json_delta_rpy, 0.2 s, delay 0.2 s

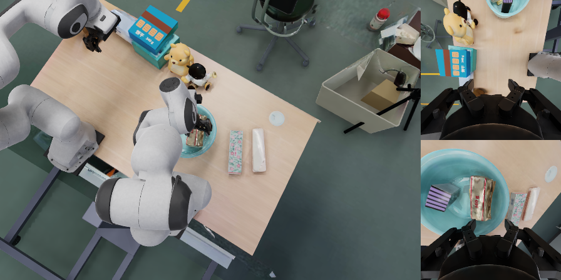R 244 -192 134, -7 -32 -94, 45 -86 26, 72. L 335 242 321, 2 -1 -100, -100 3 -2, 85. Camera -48 -416 1468, 21 12 -97, 51 -86 0

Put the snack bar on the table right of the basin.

{"right": {"position": {"x": -0.2, "y": 3.1, "z": -0.1}, "rotation": {"roll": -0.2, "pitch": -0.4, "yaw": 0.2}}}
